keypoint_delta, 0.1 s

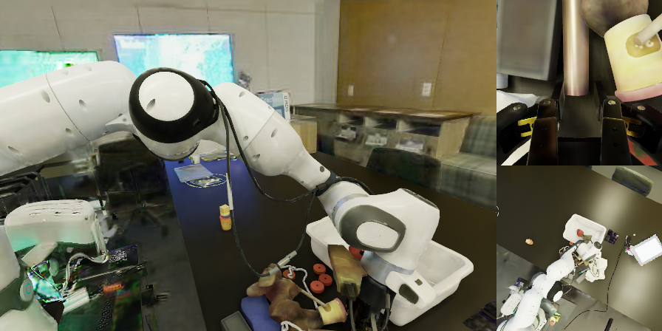R 191 541 399, -33 94 -5, 15 10 98, 33. Camera 557, -2 31 95, 100 6 0

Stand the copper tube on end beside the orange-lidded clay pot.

R499497500501501506499499497
